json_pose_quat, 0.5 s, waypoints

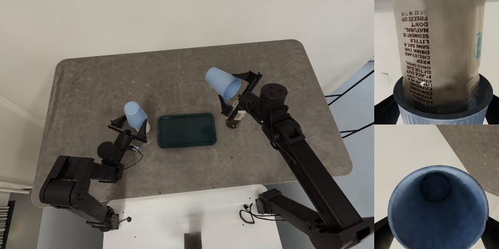R 382 -171 305, 82 45 -36, -57 57 -59, 77. L 384 175 130, 88 -48 -1, 48 88 2, 77. Camera 28 -10 867, 38 -2 -92, -10 -100 -1
{"right": {"position": [0.382, -0.171, 0.305], "rotation": [0.565, -0.459, 0.684, -0.052], "gripper": 0.077}, "left": {"position": [0.384, 0.175, 0.130], "rotation": [0.685, 0.181, 0.686, -0.166], "gripper": 0.077}}

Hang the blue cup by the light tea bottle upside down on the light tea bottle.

{"right": {"position": [0.365, -0.138, 0.273], "rotation": [0.418, -0.696, 0.565, -0.147], "gripper": 0.037}, "left": {"rotation": [0.686, 0.181, 0.685, -0.166], "gripper": 0.037}}
